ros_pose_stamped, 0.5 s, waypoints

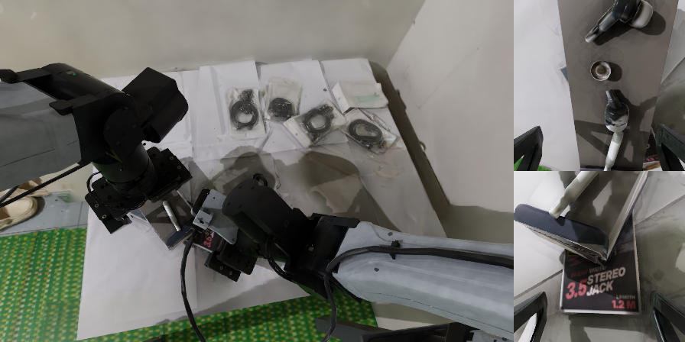R 227 22 36, 29 58 -76, 88 -47 -2, 85. L 281 132 86, 1 8 -100, 59 -80 -6, 90. Camera 113 -10 529, 43 -9 -90, -10 -99 5
right_pose: {position: {x: 0.2273, y: 0.0219, z: 0.0364}, orientation: {x: -0.805, y: -0.481, z: -0.293, w: 0.188}}
right_gripper: {position: 0.0846}
left_pose: {position: {x: 0.2809, y: 0.1319, z: 0.0856}, orientation: {x: -0.950, y: -0.311, z: -0.015, w: 0.036}}
left_gripper: {position: 0.0901}

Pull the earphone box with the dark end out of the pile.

right_pose: {position: {x: 0.2385, y: 0.0381, z: 0.0245}, orientation: {x: -0.802, y: -0.474, z: -0.310, w: 0.189}}
right_gripper: {position: 0.0842}
left_pose: {position: {x: 0.2897, y: 0.1262, z: 0.0465}, orientation: {x: -0.951, y: -0.308, z: -0.013, w: 0.012}}
left_gripper: {position: 0.0891}
